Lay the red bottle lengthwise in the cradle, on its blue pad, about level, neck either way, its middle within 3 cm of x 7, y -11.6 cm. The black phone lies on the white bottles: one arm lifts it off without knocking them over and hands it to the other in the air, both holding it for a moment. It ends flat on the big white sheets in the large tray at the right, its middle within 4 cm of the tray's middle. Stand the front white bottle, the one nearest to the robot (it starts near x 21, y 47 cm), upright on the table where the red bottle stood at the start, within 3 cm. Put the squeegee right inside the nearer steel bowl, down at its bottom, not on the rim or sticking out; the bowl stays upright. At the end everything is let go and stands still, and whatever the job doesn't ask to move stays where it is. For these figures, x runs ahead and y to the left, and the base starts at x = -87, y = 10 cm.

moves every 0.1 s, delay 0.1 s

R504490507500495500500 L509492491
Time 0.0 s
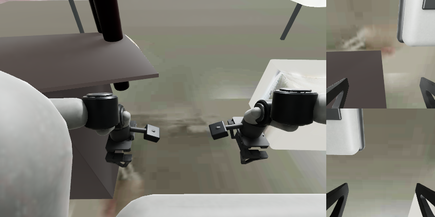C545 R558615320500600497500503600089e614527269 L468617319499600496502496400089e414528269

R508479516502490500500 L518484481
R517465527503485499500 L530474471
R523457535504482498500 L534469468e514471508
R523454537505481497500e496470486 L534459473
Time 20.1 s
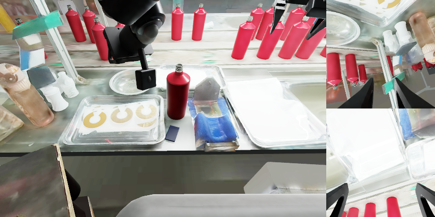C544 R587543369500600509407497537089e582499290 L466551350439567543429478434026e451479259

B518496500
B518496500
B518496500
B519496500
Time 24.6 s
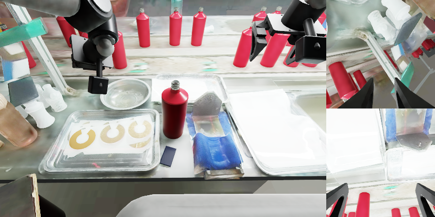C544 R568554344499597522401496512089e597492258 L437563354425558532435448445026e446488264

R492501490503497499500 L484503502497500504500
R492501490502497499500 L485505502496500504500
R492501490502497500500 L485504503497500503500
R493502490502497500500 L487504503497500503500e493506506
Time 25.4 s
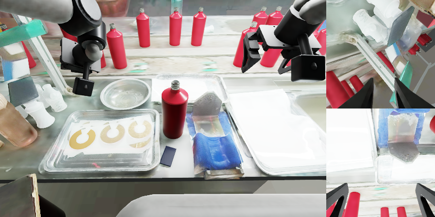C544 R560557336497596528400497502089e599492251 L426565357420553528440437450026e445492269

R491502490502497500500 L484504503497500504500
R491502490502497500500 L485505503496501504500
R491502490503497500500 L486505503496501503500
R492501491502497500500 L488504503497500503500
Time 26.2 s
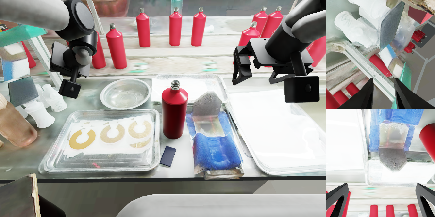C544 R553560328496595532400498494089e600492245 L416569359416548524447428456026e444496273

R490502490502497500500 L488503501496499505500
R490503490502497500500 L490503501496499505500
R490502491503497500500 L492504501496500506500
R492502492 L493503501497500505500
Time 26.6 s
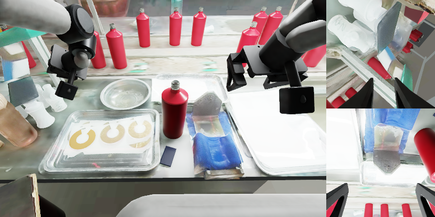C544 R549561324495594535401498489089e600492243 L412571359413545521450424459026e444498276

R491502494502499500500 L493503499497499505500
R489503495502499499500 L493503499496499505500
R488504493502498499500 L494504499495500505500
R488504494502498499500e502501502 L494504499496500505500
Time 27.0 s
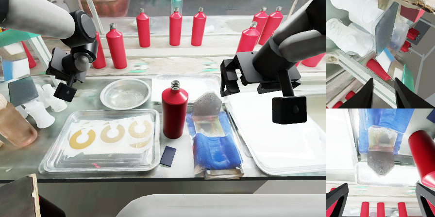C544 R544562322493593537401498488089e600492242 L410573359411542519454420462026e445500279

R488504494502498499500e502501503 L494504499496499506500
R488505494501498500500 L493504499496499506500
R489504495502498500500 L494505500496499506500
R491503495 L495503499497499505500
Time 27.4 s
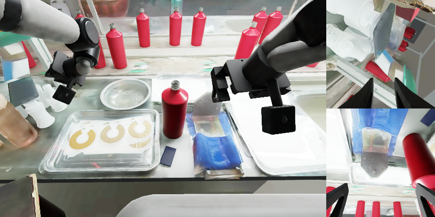C544 R539564320493592539401499485089e600492242 L408575359409537517459415466026e446502281

R490503496 L496502499497500504500
R488504498501500499500 L496502499496500505500
R485506497 L495503499496499506500
R485507496501499499500 L496505499496499506500
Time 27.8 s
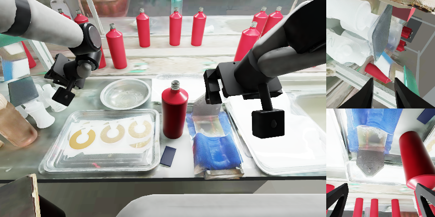C544 R535565320493590542401500484089e600491243 L407576359407534515463412469026e447504284

R486507496 L497505499495499505500
R486508495 L496504498495499505500
R486507496501500500500 L496504498496499505500
R489506495e491493504 L497503499497500504500
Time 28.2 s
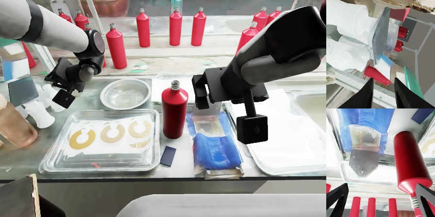C544 R530567319493590544401500484089e598490247 L406579359405529512469409474026e448506287

R489506497e489492506 L498503499497500505500
R486503500 L497502499497499506500
R485502503501501500500 L498504498496499506500
R485503502 L498505498495499505500
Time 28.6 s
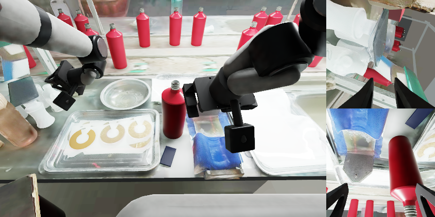C544 R525571318494590543401501484089e594489250 L405580359404524510474406477026e449509289

R485504502501501500500 L498505498495499505500
R486506500 L498504499496499505500
R488505500 L498504498497500504500
R489504500500501500500e488494508 L498503498497500504500
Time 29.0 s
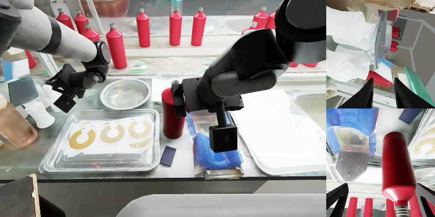C544 R520572319494589545401501485089e591488255 L405582359402520509479404482026e451512291

R493502500e489493502 L499501498498499503500
R494501500 L500502499497499504500
R493501502 L499502499497499504500
R492502501501501500500 L499504498496499504500
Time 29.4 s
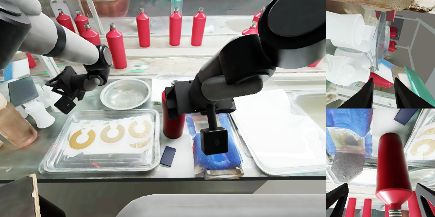C544 R517574319494589546401501486089e588486257 L404584358402516508483403485026e452514293

R493502501 L500504497497499504500
R494502500 L500503498497499504500
R495503500 L500503498497499503500e508505505
R495503500 L499502498497499503500e508504505
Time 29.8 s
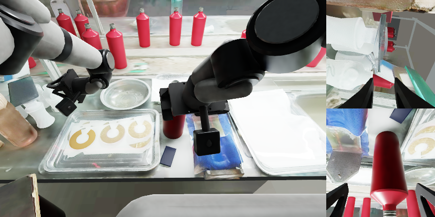C544 R514575319494588547401501486089e586486259 L404585358401512506488401489026e453516295

R495502500e491495502 L501502500498500503500
R496500501500502500500e491494500 L501503500
R496499502 L501504499498500502500
R496501501 L500502498498499503500
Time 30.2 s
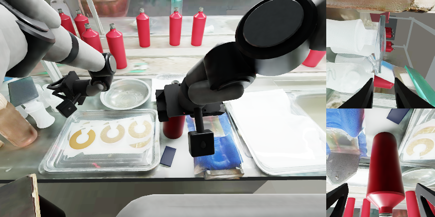C544 R512575319495588547401501487089e583485261 L404586358401509506491401491026e455518296

R498501501 L500501499498499502500
L500502498497499502500
L499503498497499503500
L500504498497499504500
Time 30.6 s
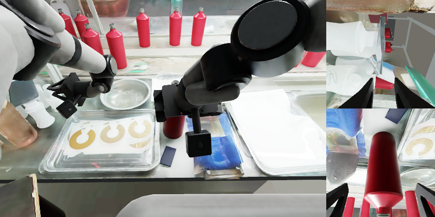C544 R511576320495588547401501487089e582485262 L403587357400506505493400494026e455520297

L501505498497499504500
Re495495496 L500504498496499504500
Re494495496 L499503498497499504500
R499498500
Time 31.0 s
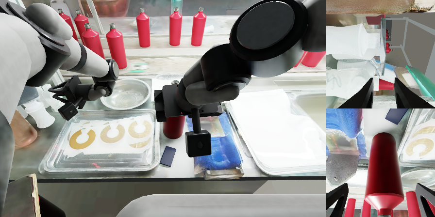C544 R512576320495589546401501488089e582484261 L403589357400502504498400498026e456523298

hold
L500498499
L500498499
hold
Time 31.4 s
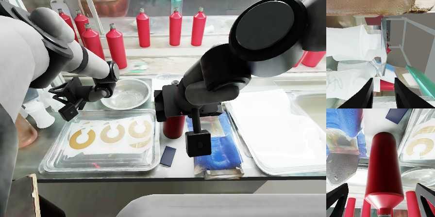C544 R512576320495588546401501488089e581484261 L403590357400501503499400499026e457524299

hold
hold
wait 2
R500503503503500501500 L494499500
R500505505506500501500 L488498500
